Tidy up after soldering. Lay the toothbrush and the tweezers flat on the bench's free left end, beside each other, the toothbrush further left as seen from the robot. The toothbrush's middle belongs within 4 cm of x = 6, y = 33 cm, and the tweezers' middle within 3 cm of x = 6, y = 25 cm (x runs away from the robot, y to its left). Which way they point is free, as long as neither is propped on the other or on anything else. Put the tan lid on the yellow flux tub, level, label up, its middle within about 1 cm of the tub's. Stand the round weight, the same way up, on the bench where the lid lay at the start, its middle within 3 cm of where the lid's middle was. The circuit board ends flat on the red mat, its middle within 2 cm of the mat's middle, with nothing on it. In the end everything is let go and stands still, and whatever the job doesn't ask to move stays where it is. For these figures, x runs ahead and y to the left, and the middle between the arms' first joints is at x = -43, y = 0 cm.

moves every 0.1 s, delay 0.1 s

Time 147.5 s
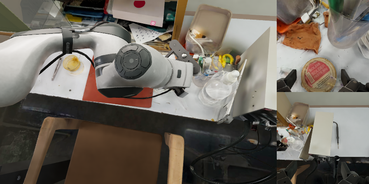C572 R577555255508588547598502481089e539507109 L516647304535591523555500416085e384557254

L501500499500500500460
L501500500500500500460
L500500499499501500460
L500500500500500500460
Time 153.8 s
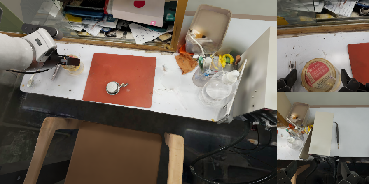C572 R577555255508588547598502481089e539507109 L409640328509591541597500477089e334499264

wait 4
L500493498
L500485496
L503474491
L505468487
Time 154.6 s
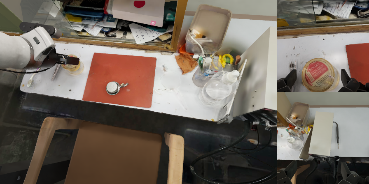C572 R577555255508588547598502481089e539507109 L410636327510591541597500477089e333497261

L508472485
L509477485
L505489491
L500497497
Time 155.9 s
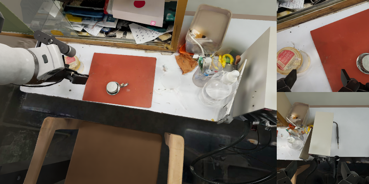C572 R577555255508588547598502481089e539507109 L429634307518593532582503443089e332498263

L562487467502532494500e485540539
L540483483502519494500e488527524
L515491497501507497500e493511510
hold
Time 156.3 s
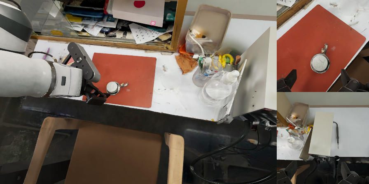C572 R577555255508588547598502481089e539507109 L451631295536591522554499416089e328512277

hold
hold
hold
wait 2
L504508502501500500473
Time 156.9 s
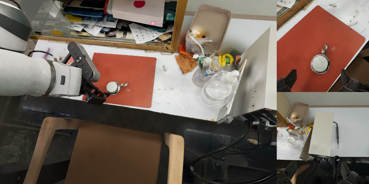C572 R577555255508588547598502481089e539507109 L451631295536591522554499416089e328513277

L509515505501500500473
L513522507500500500477
L513524507499500500487
L508520507
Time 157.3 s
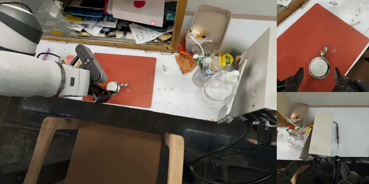C572 R577555255508588547598502481089e539507109 L453637297535591522554500416064e331517279

L506517505
L504511502
L504507501
L502503501501500499460
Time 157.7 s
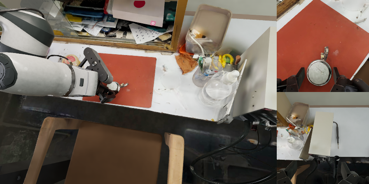C572 R577555255508588547598502481089e539507109 L455643298535591522554500416062e334522282

L501501502501500499460
L501501501500500499460
L501501500500500500460
L501501500500500500460
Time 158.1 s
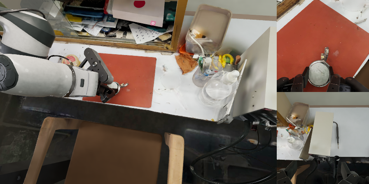C572 R577555255508588547598502481089e539507109 L455643298535591523554500416043e334523282

L501501500500500500460
L500501500500500500460
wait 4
L500494499
L500486499
L505477498
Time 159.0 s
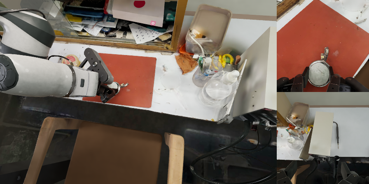C572 R577555255508588547598502481089e539507109 L456642298535591523554500416043e334522281

L509473499
L506485499
L502496500
hold
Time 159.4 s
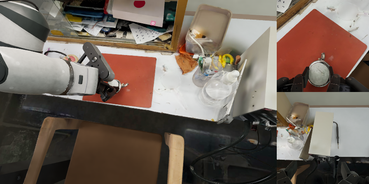C572 R577555255508588547598502481089e539507109 L458635298535591523554501416043e334519280

hold
L501497501
L501497501
L500498500
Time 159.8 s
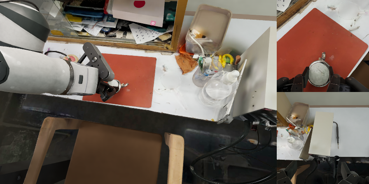C572 R577555255508588547598502481089e539507109 L458635298535591523554500416043e334519280

hold
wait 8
L504499502e502501500
L513499506e508506501
L527498512500499499490e518512501
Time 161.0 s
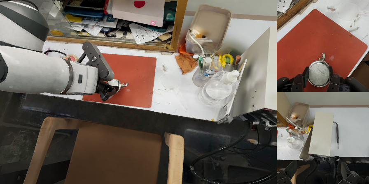C572 R577555255508588547598502481089e539507109 L459634298536591523554500416043e335519280

L540500515e529519500
L549502516500499500490e537523498
L553502516e542526494
L556504514500499500490e545528490
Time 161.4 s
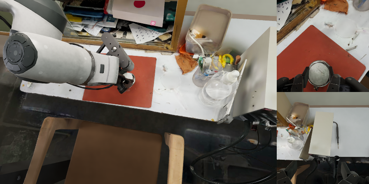C572 R577555255508588547598502481089e539507109 L474633304536590524555500416043e345526279

L555506509e546530486
L553508504e546532482
L549507500499500502490e543531478
L544506497e540529476
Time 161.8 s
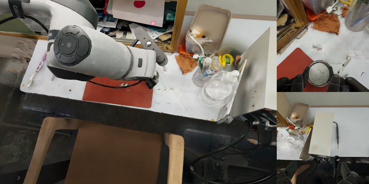C572 R577555255508588547598502481089e539507109 L496635307536590524555499417043e362537274

L538506494e534526476
L530506491500501500490e527522478
L521505493e519517483
L512503497500501501490e511511489
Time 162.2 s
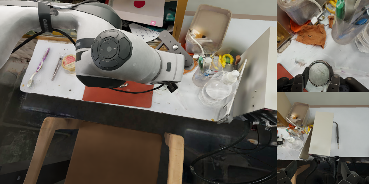C572 R577555255508588547598502481089e539507109 L510636303536590523555499416043e374546265

L505502500e506506495
L501502500
L500502499
L500502499
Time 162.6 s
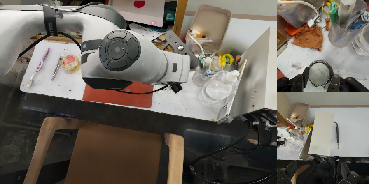C572 R577555255508588547598502481089e539507109 L512637303535591523554500416043e377548263

L500502499
L500502499
L500502499
L500502499
L500502499
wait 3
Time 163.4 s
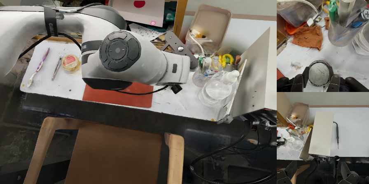C572 R577555255508588547598502481089e539507109 L512637303535591523554500416043e377549263

hold
L505506501
L510512502
L511516502
L508514501
L503507502
